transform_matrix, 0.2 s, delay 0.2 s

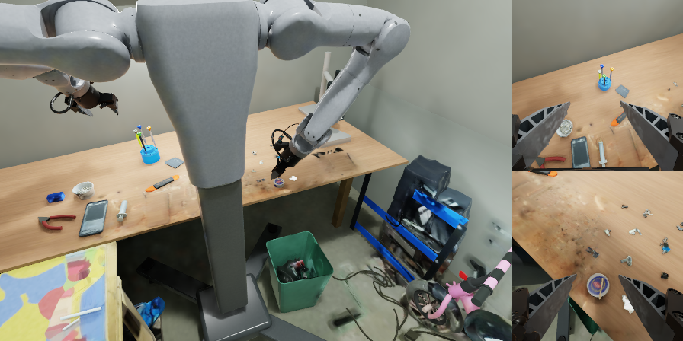R 145 -255 56, 39 31 -87, 64 -77 1, 67. L 355 291 293, 54 -16 -83, -26 -96 1, 83. Camera -628 101 707, 75 -27 -60, -34 -94 -1
right matrix: 0.665 0.637 0.390 0.145 0.557 -0.771 0.309 -0.255 0.497 0.012 -0.868 0.056; gripper: 0.067
left matrix: 0.800 -0.265 0.539 0.355 -0.212 -0.964 -0.160 0.291 0.562 0.014 -0.827 0.293; gripper: 0.083

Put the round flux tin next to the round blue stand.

right matrix: 0.668 0.638 0.384 0.135 0.552 -0.770 0.319 -0.264 0.499 -0.001 -0.867 0.054; gripper: 0.065
